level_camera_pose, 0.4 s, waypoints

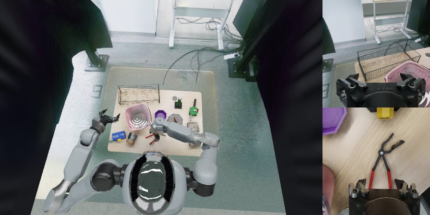R -58 1403 292, -17 98 -11, 56 0 -83, 72. L -342 1160 434, 26 57 78, 95 1 -32, 102. Camera 1427, 1 93 37, 100 -1 0
R485851323483598489556500417072 L414790359526557578595501468102

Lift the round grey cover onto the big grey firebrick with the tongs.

R486853323483598488556500417045
